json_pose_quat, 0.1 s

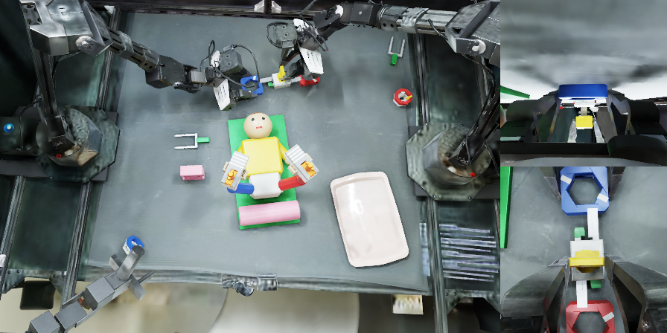R 215 -49 57, -17 53 -83, 97 25 -3, 29. L 193 34 12, 22 -83 -51, 97 25 1, 53. Camera -292 25 909, 28 0 -96, 5 -100 1
{"right": {"position": [0.215, -0.049, 0.057], "rotation": [0.241, -0.587, -0.755, -0.167], "gripper": 0.029}, "left": {"position": [0.193, 0.034, 0.012], "rotation": [0.394, 0.536, 0.684, -0.300], "gripper": 0.053}}

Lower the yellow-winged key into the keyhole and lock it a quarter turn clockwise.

{"right": {"position": [0.215, -0.049, 0.052], "rotation": [0.241, -0.585, -0.756, -0.166], "gripper": 0.000}, "left": {"position": [0.193, 0.033, 0.014], "rotation": [0.395, 0.534, 0.684, -0.301], "gripper": 0.012}}
